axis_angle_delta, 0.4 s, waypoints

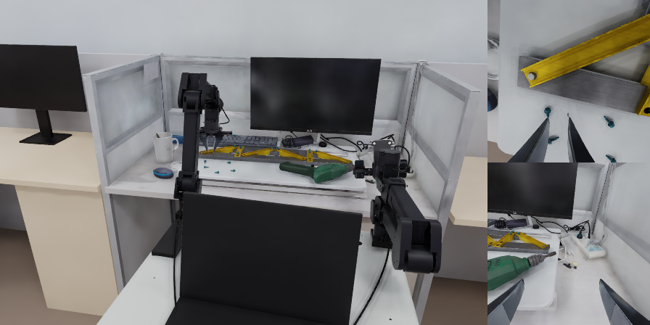R 243 -293 111, 99 2 -11, 3 -99 11, 88. L 386 347 52, 11 9 -99, 33 -94 -5, 21. Camera -964 -97 593, 90 20 -39, 22 -98 1

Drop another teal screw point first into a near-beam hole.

right position: 0.0 0.0 0.0
left position: -1.5 2.2 -1.4; rotation: -0.41 0.89 -0.20 19.8; gripper: 2.2
